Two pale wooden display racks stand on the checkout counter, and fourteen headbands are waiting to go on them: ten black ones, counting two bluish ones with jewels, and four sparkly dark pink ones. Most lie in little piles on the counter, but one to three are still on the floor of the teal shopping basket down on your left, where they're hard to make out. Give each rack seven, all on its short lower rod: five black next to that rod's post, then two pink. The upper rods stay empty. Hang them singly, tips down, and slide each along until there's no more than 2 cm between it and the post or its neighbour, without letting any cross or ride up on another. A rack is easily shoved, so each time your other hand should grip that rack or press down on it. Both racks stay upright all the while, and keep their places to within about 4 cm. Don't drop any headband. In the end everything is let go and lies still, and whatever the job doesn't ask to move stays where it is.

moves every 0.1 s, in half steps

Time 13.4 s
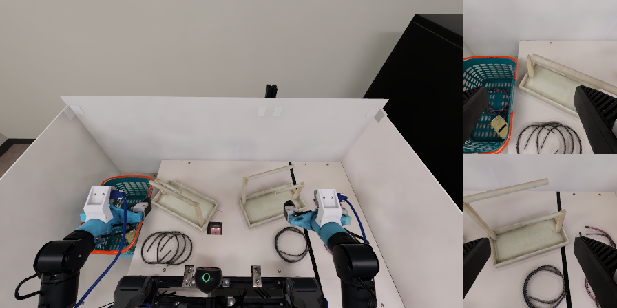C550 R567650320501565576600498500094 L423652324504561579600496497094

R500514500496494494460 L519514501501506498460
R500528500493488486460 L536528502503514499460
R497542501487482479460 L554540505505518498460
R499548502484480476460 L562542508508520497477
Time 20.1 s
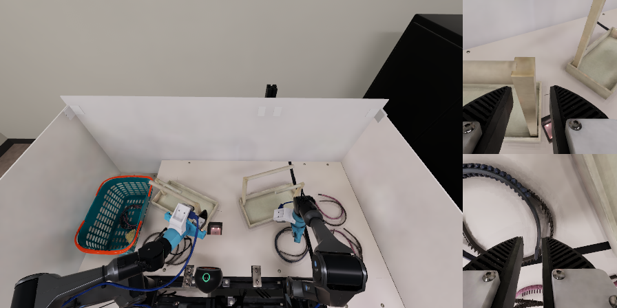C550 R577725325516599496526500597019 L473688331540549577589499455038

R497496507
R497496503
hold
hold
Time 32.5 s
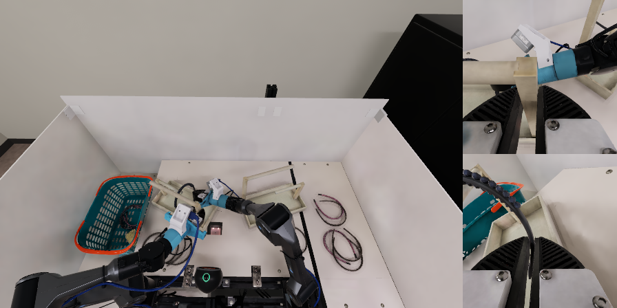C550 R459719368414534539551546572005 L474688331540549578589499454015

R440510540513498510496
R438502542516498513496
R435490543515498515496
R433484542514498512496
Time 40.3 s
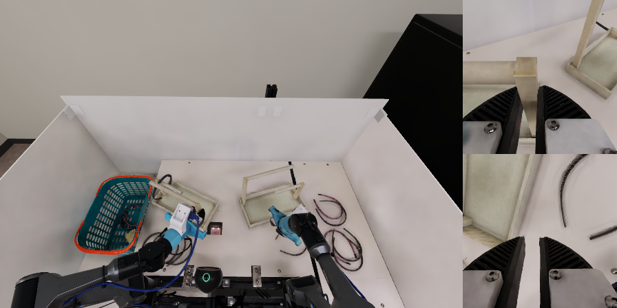C550 R555711319487596525559528424015 L474688331540549578589499454015

R568546444472522499500
R567546443473522502500
R563546441473522502500
R560546438472522504500
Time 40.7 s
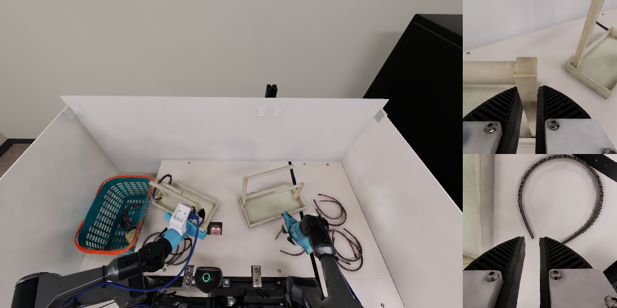C550 R567716311490598516548518414015 L474688331540549578589499454015

R555546440472522504500
R537538452479514504500
R527534455481512503500
R522530457483510504500
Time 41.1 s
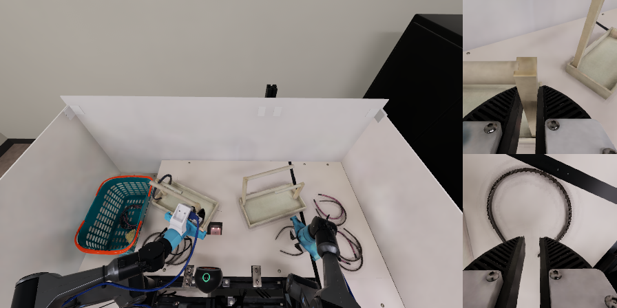C550 R574720306491599509538512408015 L474688331540549578589499454015

R522530457483510504500
R518528460486508503500
R514526465486506503500
R511524468488506504500
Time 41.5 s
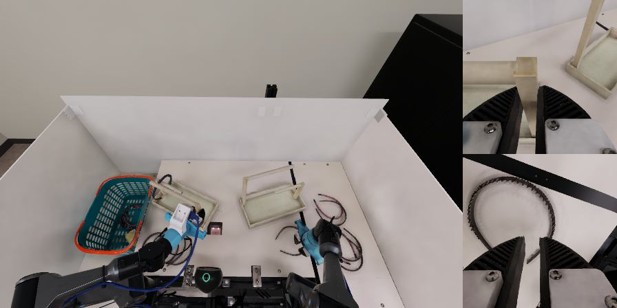C550 R577723302491599506533508406015 L474688331540549578589499454015

R508522471488504504500
R508520471488504504500
R507520473490504504500
R507520473490504503500
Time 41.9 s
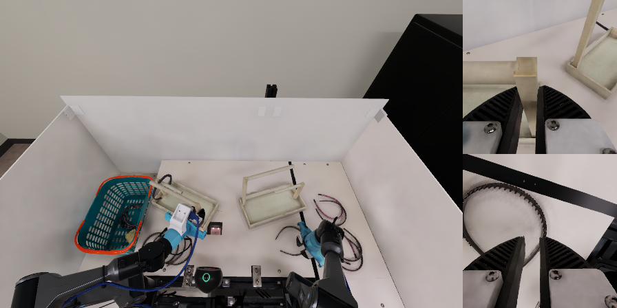C550 R580724300491600503530506405015 L474688331540549578589499454015

R501518477490502503500
R498516480492500503500
R496514483492500503500
R496514483492500503500
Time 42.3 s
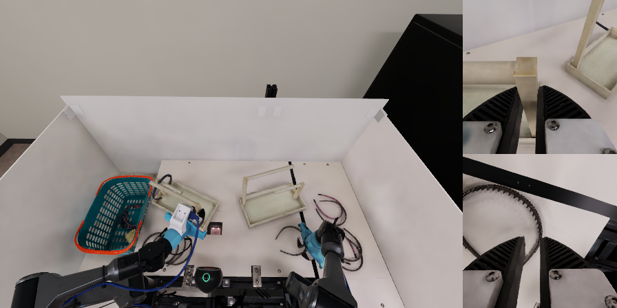C550 R580724299491600502530505405015 L474688331540549578589499454015

R495512485492500503500
R495512485494500504500
R495510487
R497506492
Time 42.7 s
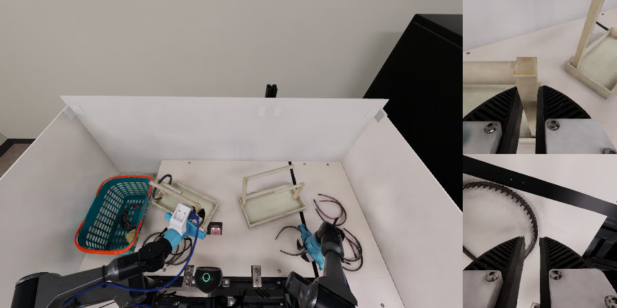C550 R580726297490599500530503405015 L474688331540549578589499454015

R497502497
hold
hold
R504518502499500497500
R506536500497498497500
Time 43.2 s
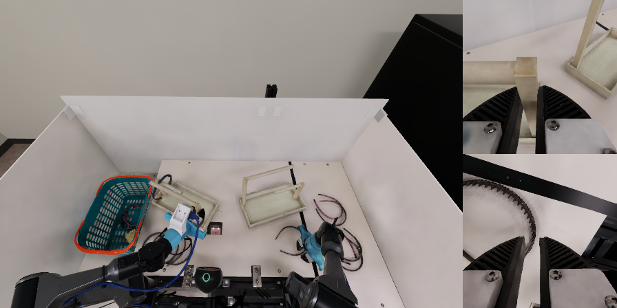C550 R579727297489599498530502405015 L474688331540549578589499454015

R506536502
R505528504
R503520503
R503516503
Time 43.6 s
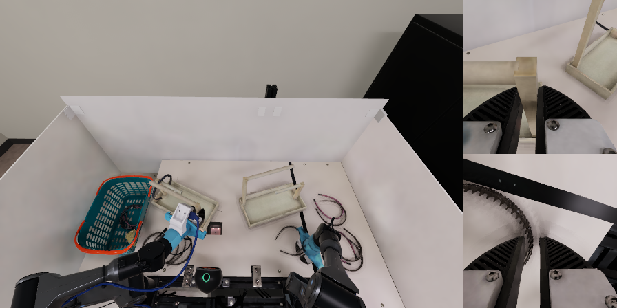C550 R580732297490599497530500405015 L474688331540549578589499454015

R503514503
R502510505
R500508504
R501508503
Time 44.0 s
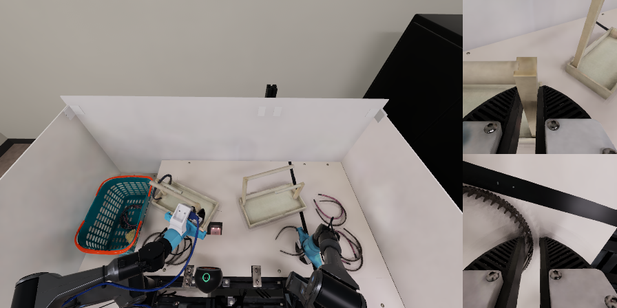C550 R580734297490599497530500405015 L474688331540549578589499454015

R501506503
R501504503
hold
hold
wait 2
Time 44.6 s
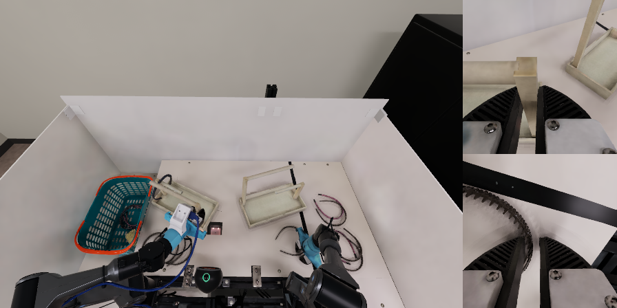C550 R580734297490599497530500405015 L474688331540549578589499454015

R501502503501500498485
R501502503501500498485
R500502500501500498496
hold
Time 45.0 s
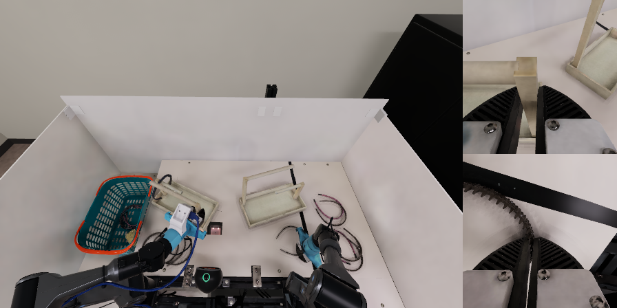C550 R580734297491600498530501405002 L474688331540549578589499454015

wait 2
R500494500
R498488499
R498480499
R501472503
R501462503
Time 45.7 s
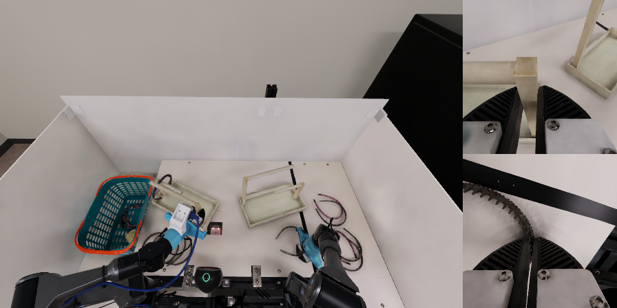C550 R580732297491600497531500405002 L474688331540549578589499454015

R504456506
R504448506
R502444505
R503458503
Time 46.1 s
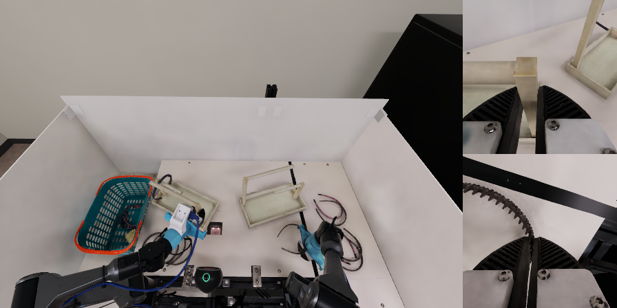C550 R580726297491600498531501405002 L474688331540549578589499454015

R501474503
R503486503
R503488503
R504488506
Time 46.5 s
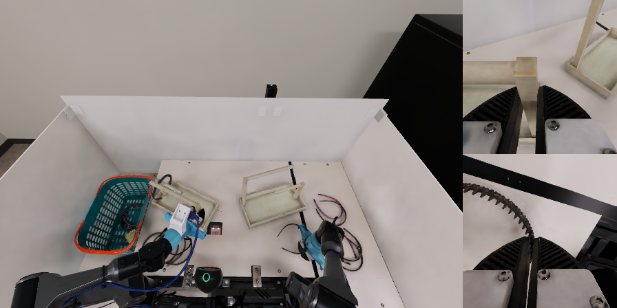C550 R580725297491600497531501405002 L474688331540549578589499454015

R504488506
R502490505
R501494503
hold
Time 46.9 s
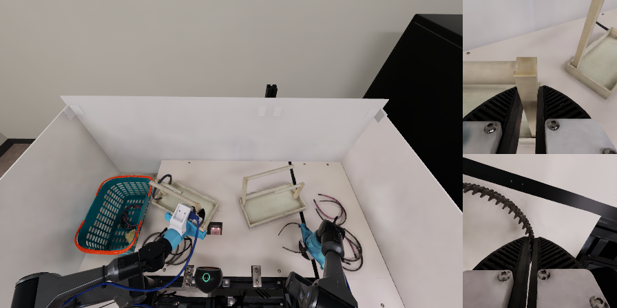C550 R580723297491600498530501405002 L474688331540549578589499454015

hold
hold
R488486514507492499499
R473474528512484498499
R457458543520474498499
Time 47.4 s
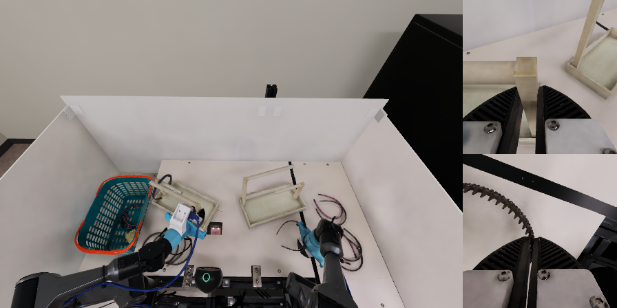C550 R578721300493600502537504407002 L474688331540549578589499454015

R442450552527470498499
R434444555531466498499
R430440556533466498499
R429438553532466500499
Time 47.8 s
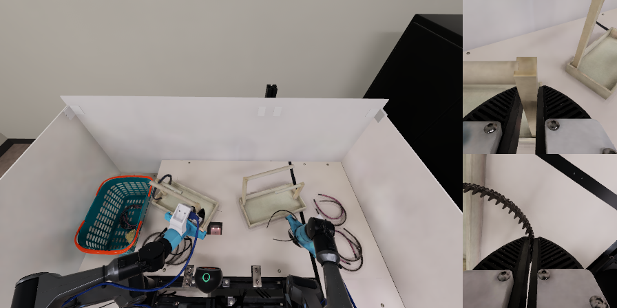C550 R569712309494598517556517419002 L474688331540549578589499454015

R429438551532466500499
R429438551532466500499
R429436553533466498499
R432432556536466497499
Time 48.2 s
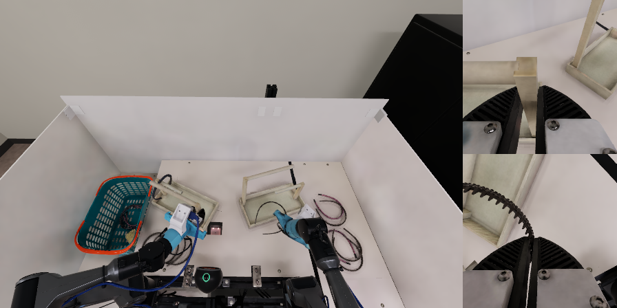C550 R557702316490595531571529436003 L474688331540549578589499454015

R433430559538466498499
R431430558538466498499
R429430557540466497499
R425432558540466497499
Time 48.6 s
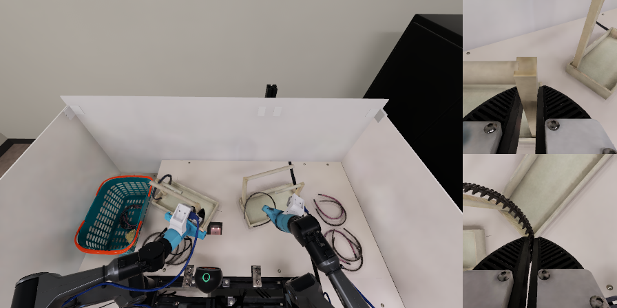C550 R546691324483587546583538459003 L474688331540549578589499454015

R422432559538466496499
R419434562538464496499
R416434563538464496499
R418442559535466495499
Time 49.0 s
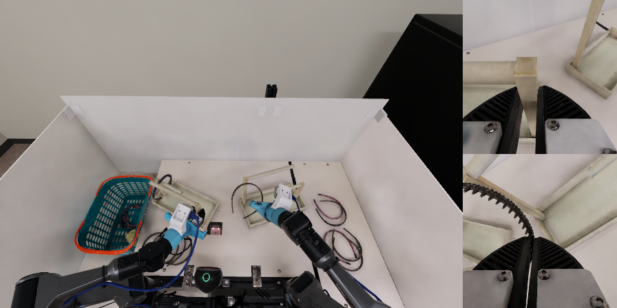C550 R534682333475578558590541483003 L474688331540549578589499454015

R422446554533470492499
R434454546530474495499
R435458547530476495499
R432458550530476495499
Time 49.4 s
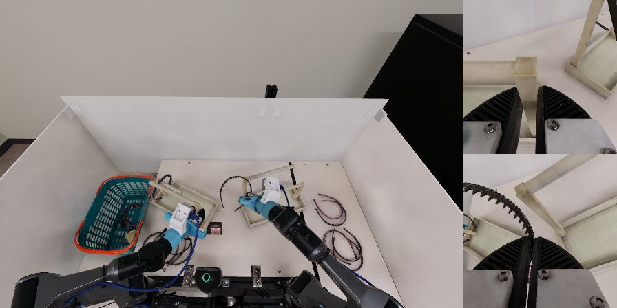C550 R524675340469570565592539502003 L474688331540549578589499454015

R433458548528476494499
R428460550529474492499
R424460553531474493499
R428464550531476493499
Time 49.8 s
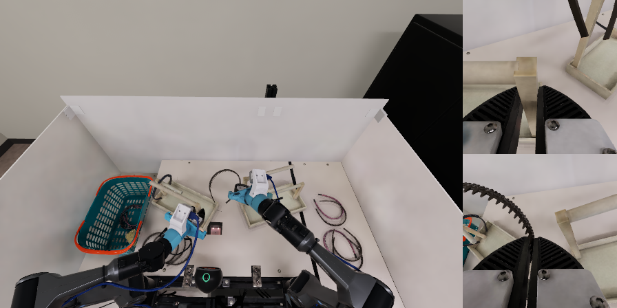C550 R513670348464562570592534518003 L474688331540549578589499454015

R425470551531474493499
R422472554531474493499
R426476550530474495499
R425484551530472495499
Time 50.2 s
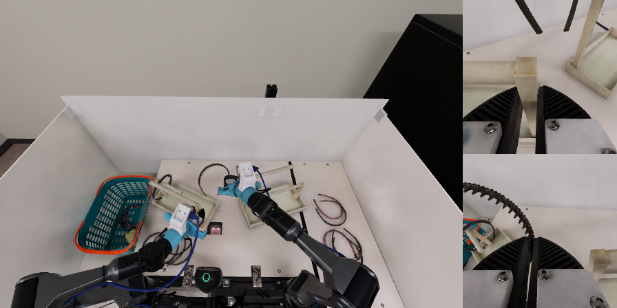C550 R502667357457553573590527534003 L474688331540549578589499454015

R422490553532472496499
R434492544527476498499
R437500548528476501499
R436506552532474500499
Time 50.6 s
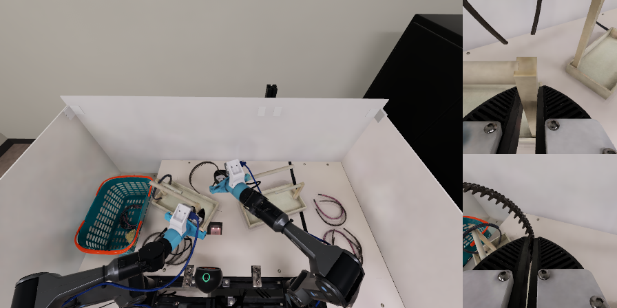C550 R492668364448545573585519549003 L474688331540549578589499454015

R448506542525478502499
R450518538527478502499
R447530539530474501499
R459528531525478502499
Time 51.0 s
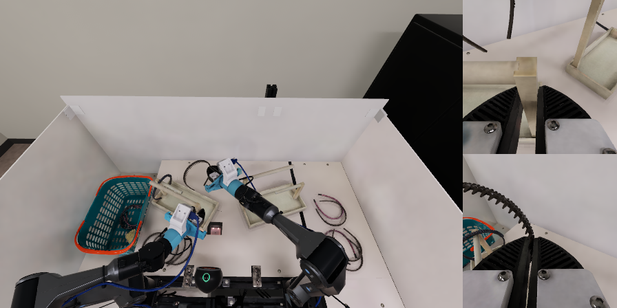C550 R483672371439534571578512561003 L474688331540549578589499454015

R463546522523478503499
R463558517524476504499
R465558516524478504499
R467566506522478505499
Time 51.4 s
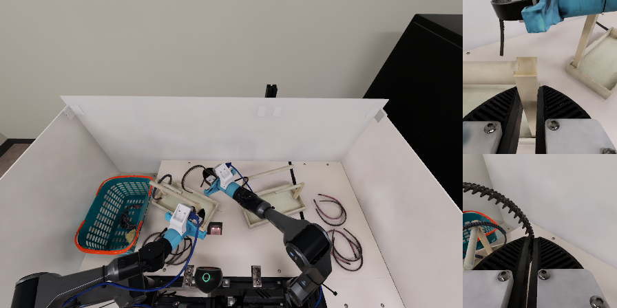C550 R477682374430527566570504572003 L474688331540549578589499454015

R469568496521476506499
R471564492520476508499
R469566485520476508499
R468562478520476508499
